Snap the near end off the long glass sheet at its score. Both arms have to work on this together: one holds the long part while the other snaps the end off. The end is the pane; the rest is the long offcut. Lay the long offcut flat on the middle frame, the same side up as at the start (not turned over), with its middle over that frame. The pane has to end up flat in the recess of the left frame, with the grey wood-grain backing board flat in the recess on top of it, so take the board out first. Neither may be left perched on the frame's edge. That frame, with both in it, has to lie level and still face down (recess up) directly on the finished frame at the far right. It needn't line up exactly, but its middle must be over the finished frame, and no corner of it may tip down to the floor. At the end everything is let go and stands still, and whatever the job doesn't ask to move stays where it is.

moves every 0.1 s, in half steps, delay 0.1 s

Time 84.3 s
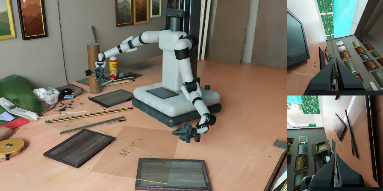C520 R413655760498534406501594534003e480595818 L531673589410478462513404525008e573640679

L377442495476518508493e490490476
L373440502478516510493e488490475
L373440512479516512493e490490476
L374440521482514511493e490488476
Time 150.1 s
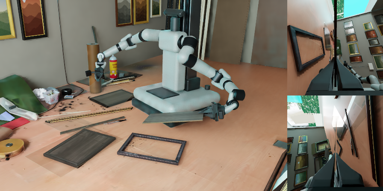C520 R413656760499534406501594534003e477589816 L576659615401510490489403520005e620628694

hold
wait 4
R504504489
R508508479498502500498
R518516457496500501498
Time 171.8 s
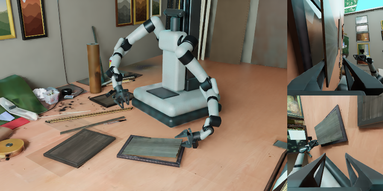C520 R471670668538574444438565544055e466587761 L545704616404527497473404511049e601637682

L499512506496498477500
L499510506494500477500
L499510506494500477500
L499510504494498477500
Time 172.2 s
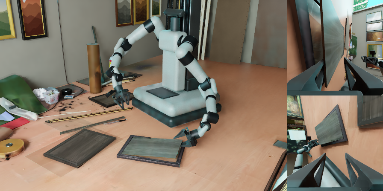C520 R471670668538574444438565544055e466587761 L545706617411545495455412516050e600639688

L499510504494498477500
L499508506494498477500
L499508506496500477500
L502508502496500479500
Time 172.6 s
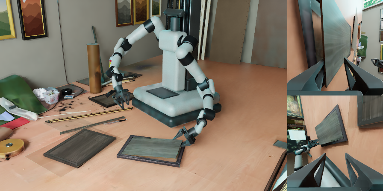C520 R471670668538574444438565544055e466587761 L545708617419559492441422520050e599641692

L504506501496498481500
L513502498498498489500
L519502497
L525502497
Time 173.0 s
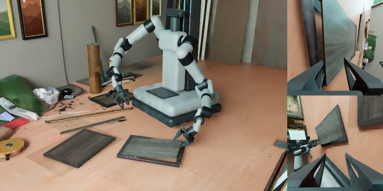C520 R471670668538574444438565544055e466587761 L546709617423563491436426521050e598641693

L530500493
L529498495
L525498495
L530484492
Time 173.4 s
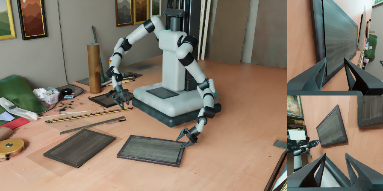C520 R471670668538574444438565544055e466587761 L550709616423564491436426521050e601640692

L538472491
L549446491
L548428493
L538434491
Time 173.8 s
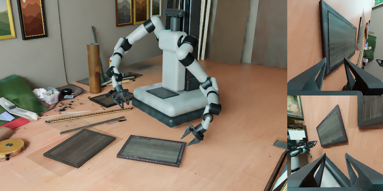C520 R471670668538574444438565544055e466587761 L561697612424564489435427520050e605638691

L529454497
L511478506
L505494507
L501500506
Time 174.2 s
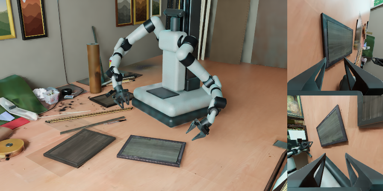C520 R471670668538574444438565544055e466587761 L564693611424564490435427521050e607636691

L499498506
L501498506
L499500506
L499500504
hold
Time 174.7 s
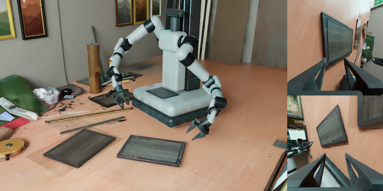C520 R471670668538574444438565544055e466587761 L564693612424564490435426520050e607636691

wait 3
R502502500e500502500
R504504499e500504500
R508510500500496502500e502506498
R515516499497490504500e503510496
R523520498497488506500e503514494
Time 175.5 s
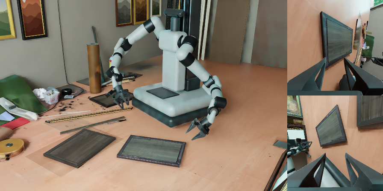C520 R471672668537576446434562542055e466588761 L564693612424564490435426520050e607636691

R533522496497486504500e505516493
R538526495497482506500e506518491
R542528492495478505500e508522489
R546532495493476505500e508524489
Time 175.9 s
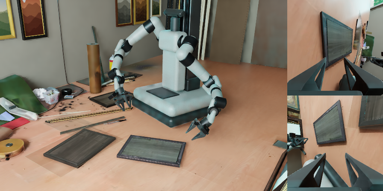C520 R475676668538577448426559533055e467590760 L564693612424564490435426520050e607636691

R548532495493476507500e510524490
R549534497494474509500e510526488
R554534494492470509500e513528486
R559532491492468509500e513530484
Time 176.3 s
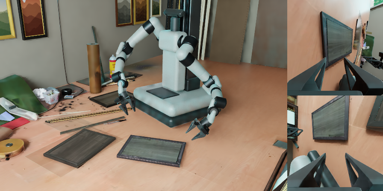C520 R482683668541578453417553517055e469595758 L564693612424564490435426520050e607636691

R561534491492468509500e516530483
R563534492492466509500e516530483
R564534494492464509500e518532483
R560532493492464509500e519532483
